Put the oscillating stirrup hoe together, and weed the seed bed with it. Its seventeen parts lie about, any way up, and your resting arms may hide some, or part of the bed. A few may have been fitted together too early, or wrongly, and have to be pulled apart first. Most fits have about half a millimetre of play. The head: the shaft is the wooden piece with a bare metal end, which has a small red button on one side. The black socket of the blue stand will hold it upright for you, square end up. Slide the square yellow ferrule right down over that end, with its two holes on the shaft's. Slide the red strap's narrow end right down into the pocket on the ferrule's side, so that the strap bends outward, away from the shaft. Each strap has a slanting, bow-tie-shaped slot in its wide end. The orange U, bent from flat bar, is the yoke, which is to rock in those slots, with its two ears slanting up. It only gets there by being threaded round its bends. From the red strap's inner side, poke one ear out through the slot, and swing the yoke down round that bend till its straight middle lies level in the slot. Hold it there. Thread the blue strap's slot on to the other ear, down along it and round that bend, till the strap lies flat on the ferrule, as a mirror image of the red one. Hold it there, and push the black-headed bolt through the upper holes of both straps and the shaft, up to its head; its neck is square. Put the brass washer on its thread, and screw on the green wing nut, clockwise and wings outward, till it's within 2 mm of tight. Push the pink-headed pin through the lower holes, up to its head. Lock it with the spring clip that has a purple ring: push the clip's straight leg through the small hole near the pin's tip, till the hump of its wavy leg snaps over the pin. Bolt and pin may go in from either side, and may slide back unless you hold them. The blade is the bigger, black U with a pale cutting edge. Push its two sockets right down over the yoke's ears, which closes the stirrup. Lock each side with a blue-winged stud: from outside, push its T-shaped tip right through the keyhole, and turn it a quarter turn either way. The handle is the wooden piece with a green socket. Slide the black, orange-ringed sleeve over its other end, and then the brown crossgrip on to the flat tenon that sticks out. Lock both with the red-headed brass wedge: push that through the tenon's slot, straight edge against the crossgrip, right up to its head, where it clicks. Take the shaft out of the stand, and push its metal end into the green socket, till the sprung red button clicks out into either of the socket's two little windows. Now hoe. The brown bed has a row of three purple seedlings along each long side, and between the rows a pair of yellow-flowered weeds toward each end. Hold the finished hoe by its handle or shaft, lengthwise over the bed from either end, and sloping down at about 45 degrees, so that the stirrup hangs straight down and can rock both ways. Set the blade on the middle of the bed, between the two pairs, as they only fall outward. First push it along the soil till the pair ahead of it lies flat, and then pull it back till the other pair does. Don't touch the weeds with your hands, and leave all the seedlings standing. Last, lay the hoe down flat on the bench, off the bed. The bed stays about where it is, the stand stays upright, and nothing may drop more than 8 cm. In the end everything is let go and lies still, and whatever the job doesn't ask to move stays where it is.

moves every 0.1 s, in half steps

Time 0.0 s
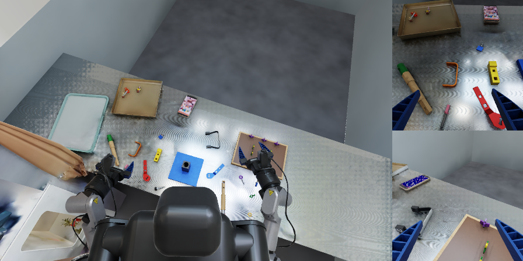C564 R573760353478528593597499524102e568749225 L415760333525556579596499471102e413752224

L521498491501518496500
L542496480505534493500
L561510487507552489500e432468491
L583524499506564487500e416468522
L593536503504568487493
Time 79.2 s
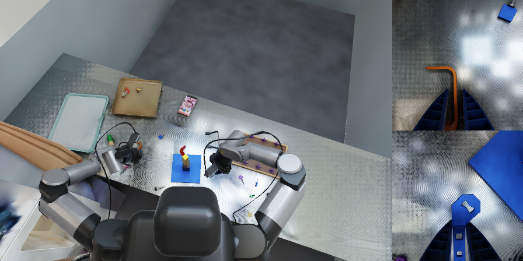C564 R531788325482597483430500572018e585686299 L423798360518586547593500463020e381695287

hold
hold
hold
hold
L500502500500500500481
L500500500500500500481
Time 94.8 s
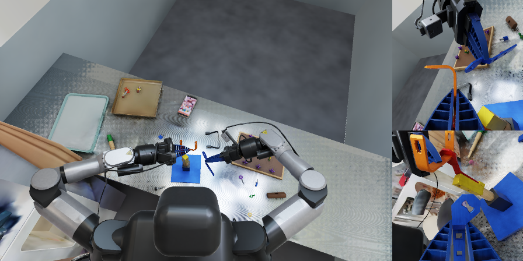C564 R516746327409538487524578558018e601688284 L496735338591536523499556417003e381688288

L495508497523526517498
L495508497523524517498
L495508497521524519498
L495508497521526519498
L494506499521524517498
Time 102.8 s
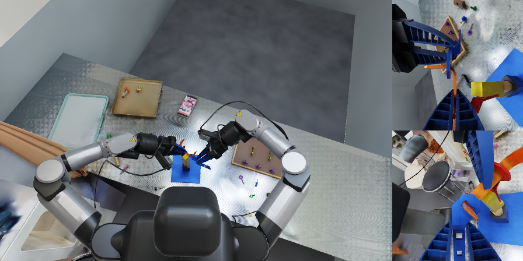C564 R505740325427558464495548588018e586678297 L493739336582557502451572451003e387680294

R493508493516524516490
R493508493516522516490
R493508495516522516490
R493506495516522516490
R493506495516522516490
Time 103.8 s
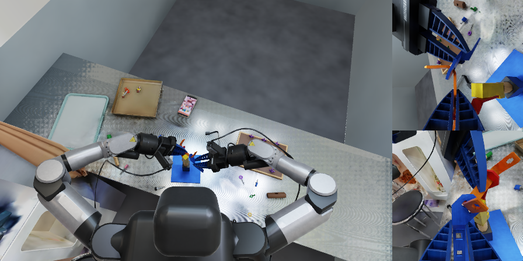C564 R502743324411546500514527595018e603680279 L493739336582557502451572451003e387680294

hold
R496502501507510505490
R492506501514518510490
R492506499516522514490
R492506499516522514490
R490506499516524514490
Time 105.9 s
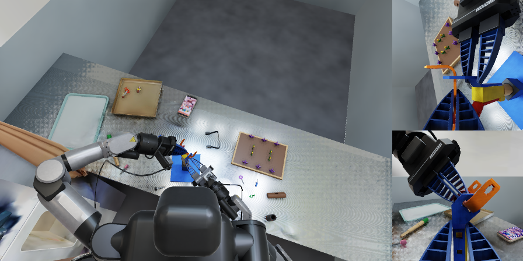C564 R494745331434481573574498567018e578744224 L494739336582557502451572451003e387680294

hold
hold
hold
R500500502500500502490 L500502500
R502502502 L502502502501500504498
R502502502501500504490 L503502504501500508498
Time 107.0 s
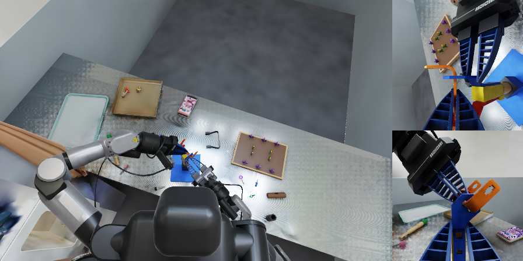C564 R494746331434479573574499567018e577745224 L494739336580561502448570451003e389678295

L500500500502500500514
L500500500500500500514
L500500498500500500510
hold
hold
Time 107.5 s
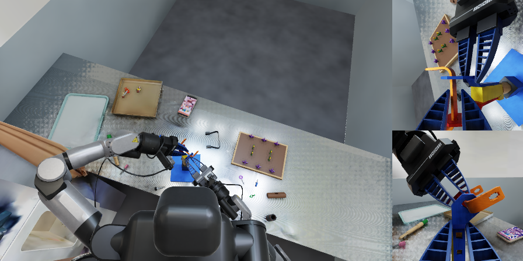C564 R494746331434479573574499567018e577745224 L494740336579561502448570452016e389678295

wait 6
L496496501
L490492501
L478482499
L467474498
L465474499
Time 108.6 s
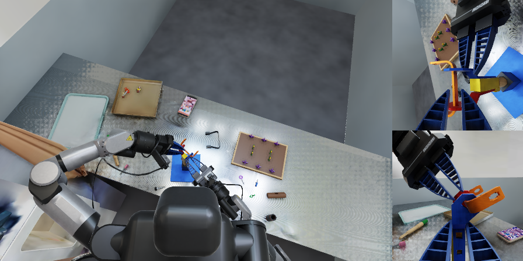C564 R494746331434479573574499567018e577745224 L489736336579561503448570452016e386676292

L467476498
L482486499
L496496501
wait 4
R498500500
R498502500500500502490
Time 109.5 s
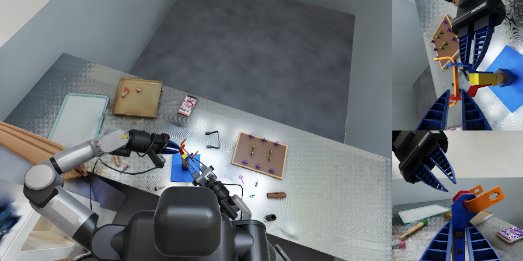C564 R494746331434479573574499567018e577745224 L486733336579561503448570452016e384675289

hold
hold
hold
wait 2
R498502500502502502490
hold
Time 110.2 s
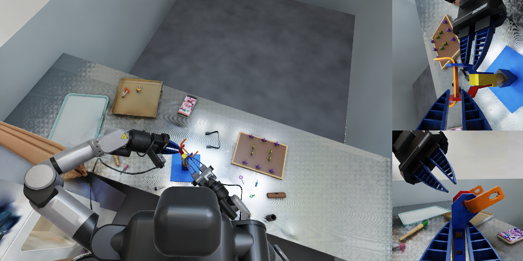C564 R494746331435477573575500567018e576746224 L486733336579561503448570452016e384675289

hold
hold
hold
L475490495499500494500
L453480492500498486500
L446500487498488472500
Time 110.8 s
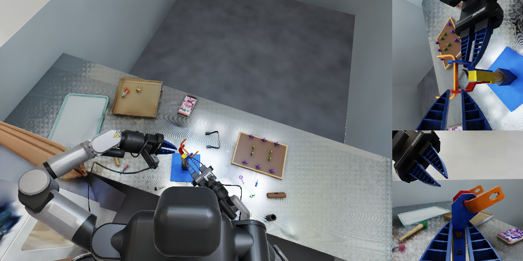C564 R494746331435477573575500566018e575746224 L480730335584553504455575452016e380677284

L452524476496482460500
L454542472493474461500
L456544474491470467500
L462546471490466473506
L462548471488464475506
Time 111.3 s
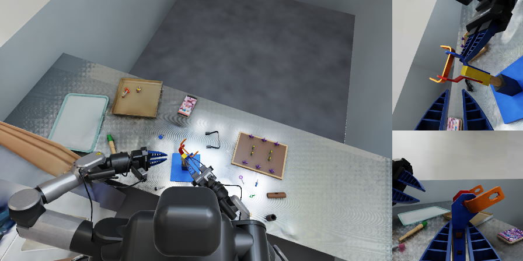C564 R494746331435477573575500566018e575746224 L470739329594525525493583444020e370687267

L463550469485462482508
L464550471482460488506
L467548468481462493509
L468550470479462497506e489520437
L474542473478470501508e492518441
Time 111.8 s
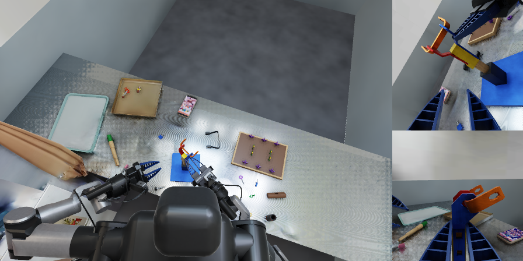C564 R494746331435477573575500566018e575746224 L461750323582523553520575436033e367693251

L481534476480478503506
L477538477477476507509
L472550470469470508506
L459556467461468513509e545602332
L455554470458472518506
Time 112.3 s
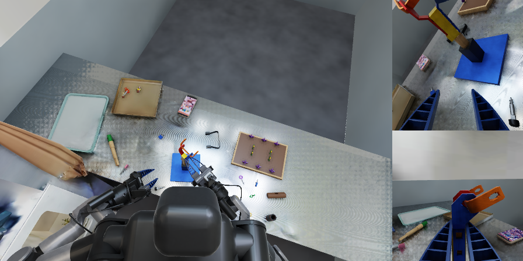C564 R494746331435477573575500566018e575746224 L454764315565547560530557423046e370706227

L459562467448486519500
L460572461438494519500e474476560
L464576463437508515500e454440617
L470580462438518507500
L481572476452516501500
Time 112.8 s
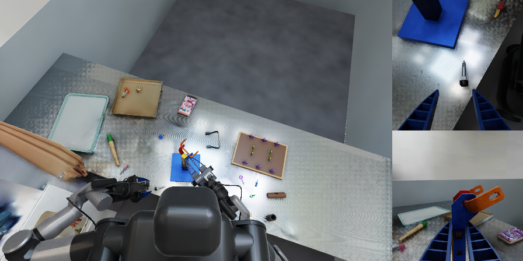C564 R494746331435477573575500566018e575746224 L445784305559578522523510403047e368704240

L496558488467514496500
L505530495485508496500
L503506504
L502500500
hold
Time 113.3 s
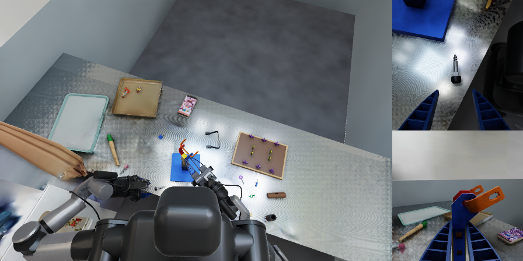C564 R494746331435477573575500566018e575746224 L445789304561579511519500402047e369709246

hold
L510514503500498500487
L519524503500496500487
L521522503500496500492
L517518504
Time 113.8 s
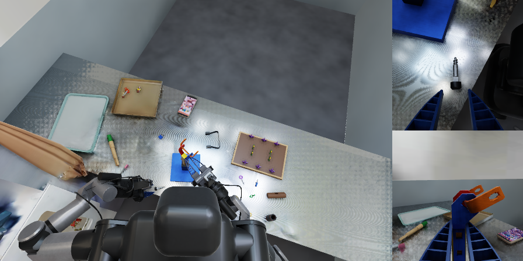C564 R494746331435477573575500566018e575746224 L449793304560579513521500402035e370714246

L510512503
L506510501
L506510501
L506510501
L506508501e499498510
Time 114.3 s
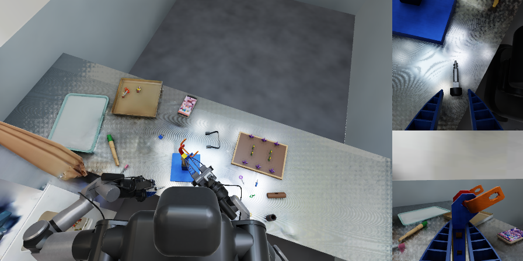C564 R494746331435477573575500566018e575746224 L451796305560579513521500402035e371717247

L506508501e500496512
L504508501
L504508501
L504504501
hold
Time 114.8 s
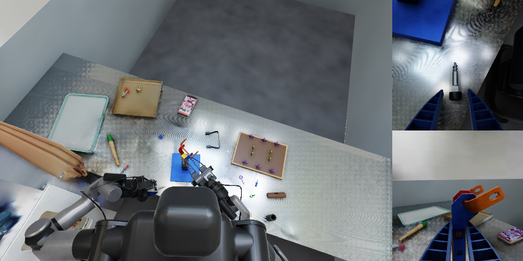C564 R494746331435477573575500566018e575746224 L452797305560579513521500402035e372717248

hold
hold
hold
L498502498
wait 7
L500500500500498500466
L500500500500498500466
L500500500500500500481
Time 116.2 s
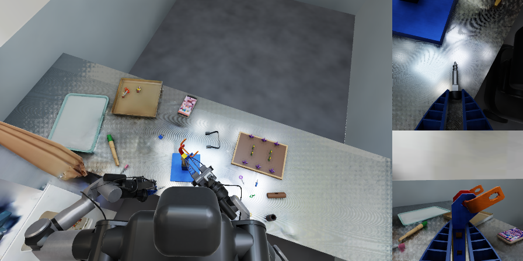C564 R494746331435477573575500566018e575746224 L452798305560579513522500402017e372717248

L500498500500500500484
L500498502500500500484
L500500502500500500484
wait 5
L500486500
L500474500
L502454500
L500440498
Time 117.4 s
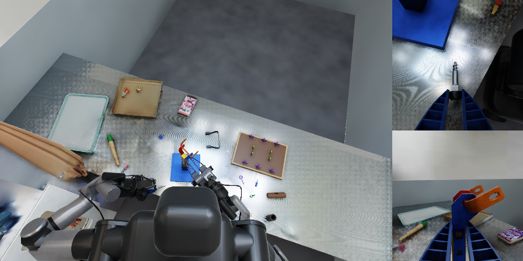C564 R494746331435477573575500566018e575746224 L452791305560579513522499403017e370714248

L500460500
L500488498
hold
hold
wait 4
L501486508492486499490
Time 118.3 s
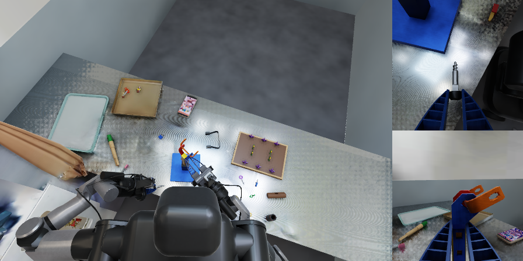C564 R494746331435477573575500566018e575746224 L452787305560579513525498403017e369710249

L504470516484470498490
L508464527477456495490
L508468531471444492490
L511470533468440488490
L513472533468440486490
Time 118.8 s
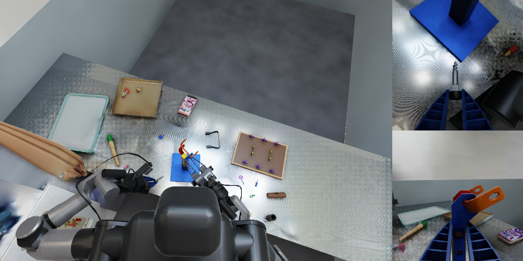C564 R494746331435477573575500566018e575746224 L453780311557580520566470431017e369711251

L513474535466442485490
L513476533465442483490
L511478535465442481490
L511478533465444481490
L511478533464444477490
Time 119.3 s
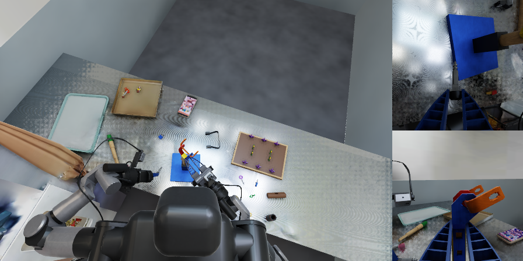C564 R494746331435477573575500566018e575746224 L456774319558577525581443489017e372717254

L513478533464446475490
L510482531460446475490
L513480533460448473490
L513480533458450472490e518530514
L512480531458450472490
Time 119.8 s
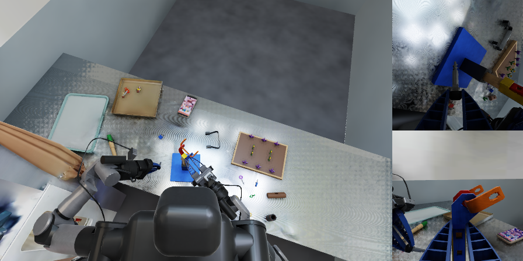C564 R494746331435477573575500566018e575746224 L458770327564573526555434551017e376723257

L512480531458452472490
L512480531455456470490
L512480531453458468490
L512482531451458466490
L512482531449460467490
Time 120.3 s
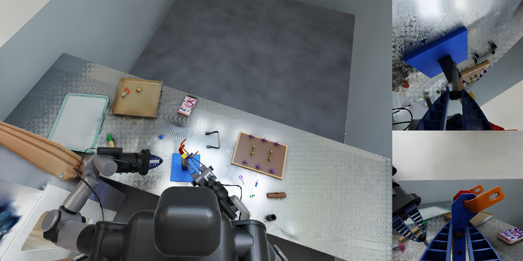C564 R494746331435477573575500566018e575746224 L461765334573564523507459591017e380727261

L512482531449462467490
L512480531447466467490
L512482529445468465490
L514482528445472465490
L516484526443474466490
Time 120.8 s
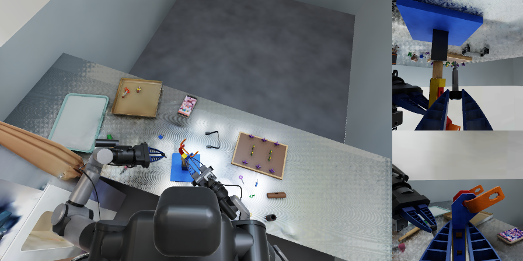C564 R494746331435477573575500566018e575746224 L464761341585550518472513595017e385731267

L516482528441478466490
L516484526439482466490e536518537
L516482528437484466490e540516541
L518480528439486466490
L518480528437492468490
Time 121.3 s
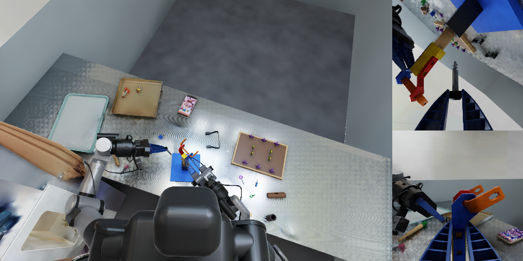C564 R494746331435477573575500566018e575746224 L468757347595529508472571564017e393734277

L517484524435496469490
L520480526435498469490
L521482521435500469490
L529480516435506471490
L534482509436510473490
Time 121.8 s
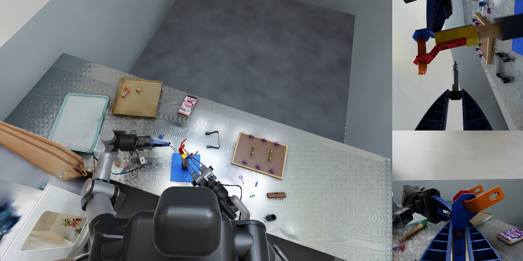C564 R494746331435477573575500566018e575746224 L473753352600503497497600509017e406732291

L534486495466506485490
L529494480492502497490
L513502480
L503502494
hold
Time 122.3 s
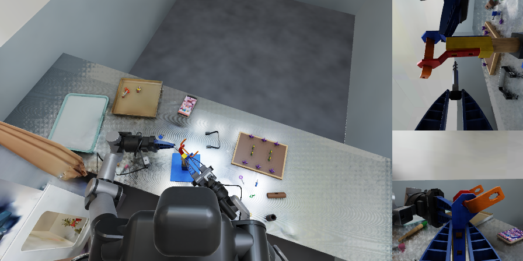C564 R494746331435477573575500566018e575746224 L477752349600499495501600499017e408734291

hold
L504498497502498500490
L505498495
L505500491500496500490
L507498493
L507500491
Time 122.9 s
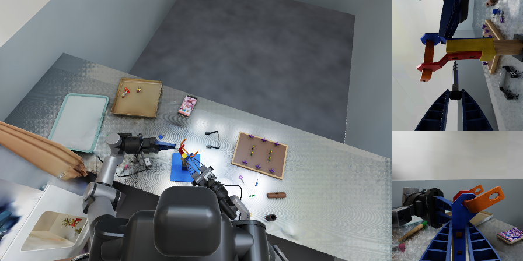C564 R494746331435477573575500566018e575746224 L479751348600499497500600499017e406736287

L505500495500498500490
hold
hold
hold
hold
L501500496
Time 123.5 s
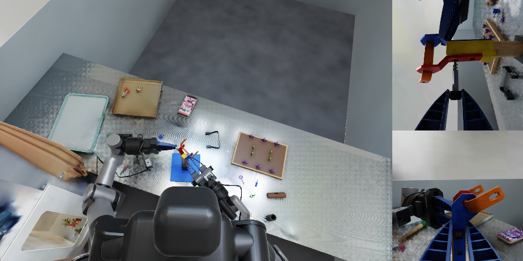C564 R494746331435477573575500566018e575746224 L480751347600499498501600499017e406737286

L505500493
L503500495
L503500495
R500500498 L505500493
L505502493
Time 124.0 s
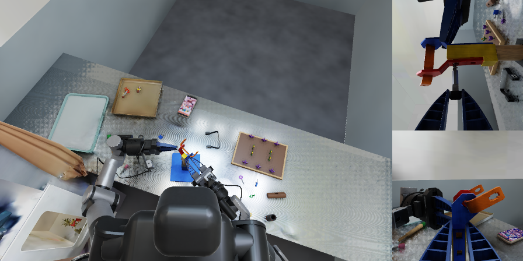C564 R494746331435477573575500566018e575746223 L481751346600499498501600499017e405738284

L505502493
L507500493
L505500493
L501502496
hold
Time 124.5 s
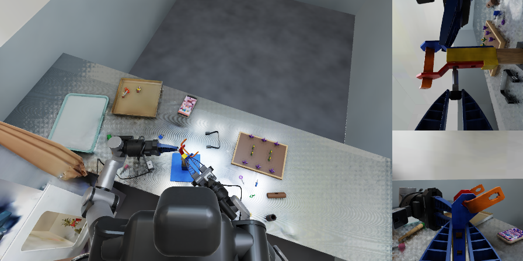C564 R494746331435477573575500566018e575746223 L482751345600499498501600499017e404738283

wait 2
L503500495
L505500493
L507502493
L507502493
L505500493
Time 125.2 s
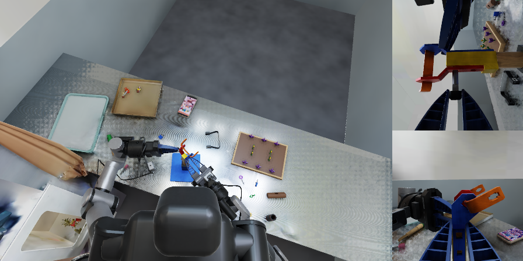C564 R494746331435477573575500566018e575746223 L483751344600499498501600500017e404739282

L505500493
L507500493
L505502495
L505500495
L507500493
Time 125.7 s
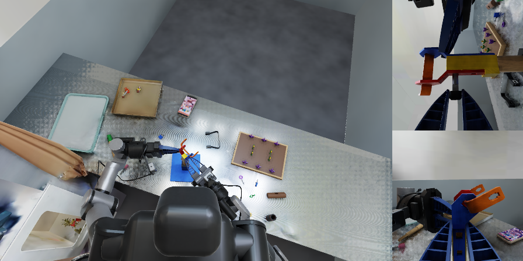C564 R494746331435477573575500566018e575746223 L484751342600500498500600500017e404740281

L505500493
hold
hold
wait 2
L504500497
L505500495
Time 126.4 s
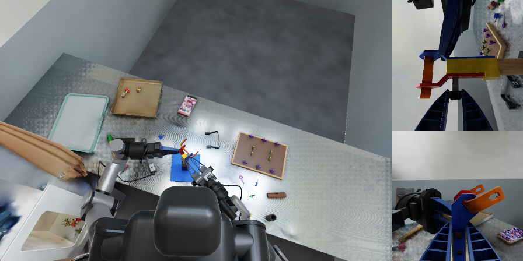C564 R494746331435477573575500566018e575746223 L485751342600500498500600499017e404740280

L505500493
L505500493
L507500493
L507500493
L505500495
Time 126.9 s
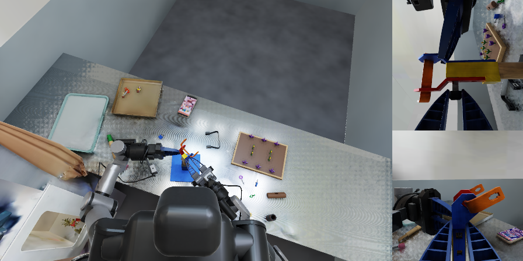C564 R494746331435477573575500566018e575746223 L486751340600500499500600499017e403741278

L503500495
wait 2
L500500500
L500500502
L502500500
R500502500 L504498497
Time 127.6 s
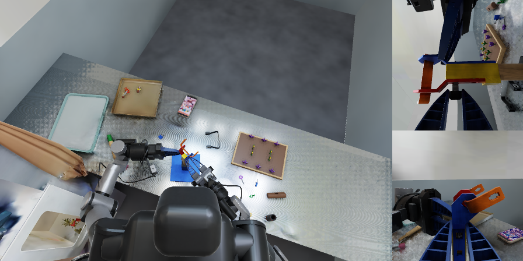C564 R494746331435477573575500566018e575746223 L486751340600500498500600499017e403741278

R500500502 L502498498504500497490
L500500498505500495490
L500502500
R500498500
L500502502498500502490
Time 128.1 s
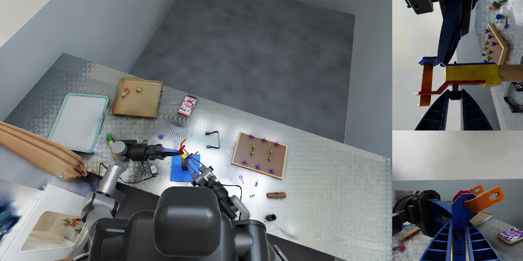C564 R494746331435477573575500566018e575746223 L486751340600497498503600501017e404742278

R500500498 L502502502497500506490
L502500502495500509490
R498502498 L500500502495500507490
R500502500 L500500502
L500498500
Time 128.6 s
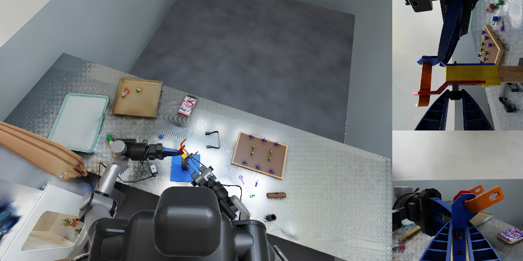C564 R494746331435477573575500566018e575746223 L486751340600502498498600498017e403741278

L500500500502500500490
L500500502505500495490
L500500502
hold
hold
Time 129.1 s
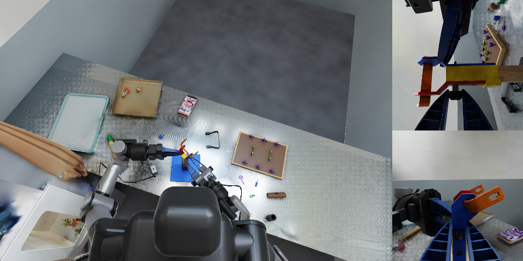C564 R494746331435477573575500566018e575746223 L486751340600500498500600500017e403741278

hold
L502500498
L505500495
L505500495
L505500493
L507500493498502500490
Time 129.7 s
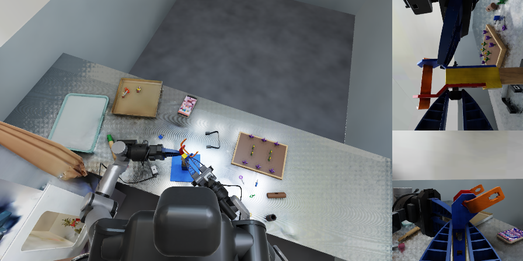C564 R494746331435477573575500566018e575746223 L487751339600500498500600500018e403741278

L507500493
L505500495
L503500495
L503500495
L503500495
L503500495
L503500495
L503500495
L504500497
L504500497
L503500495
L503500495
L503500495
L504500497
L502500500500504498490
L500500502498506498490
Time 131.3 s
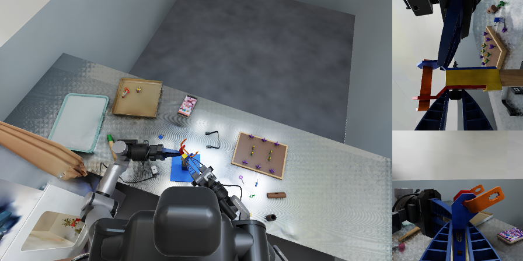C564 R494746331435477573575500566018e575746223 L488751339600499496500600499018e404741278

L502500500
L504498497
L504500497504500497490
R502500502 L502500498505500495490
R500500500
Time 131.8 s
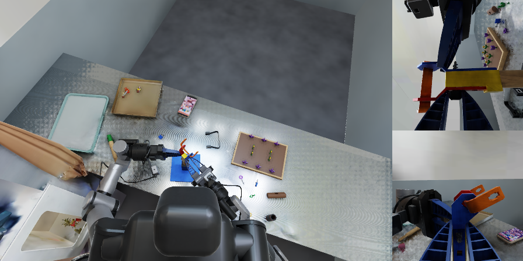C564 R494746331435477573575500566018e575746223 L488751338600498495502600501017e405741279

R500498500 L500502500
L500502500498500502490
R500498498 L502502502495500505490
R500500498 L502500502493500507490
R498502498 L500500502495500509490
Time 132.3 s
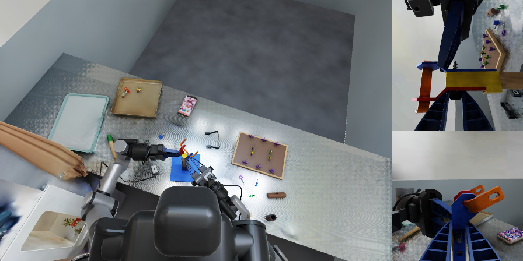C564 R494746331435477573575500566018e575746223 L488751338600501495499600497017e404741279

R500502500
L500498500
L500500502502498498490
R500500500 L500500502505498493490
L500500502503500494490
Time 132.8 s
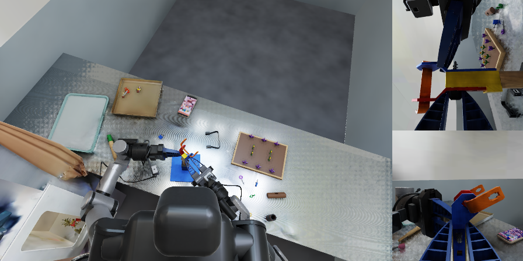C564 R494746331435477573575500566018e575746223 L488751338600500495500600499018e404741279

hold
hold
hold
hold
R500500500500500500514
R500500500500500500510
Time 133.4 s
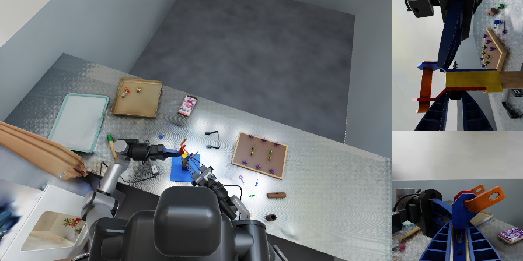C564 R494746331435477573575500566023e575746223 L488751338600499495501600499018e404741279

R500500500500500500507
hold
hold
hold
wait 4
R505500495
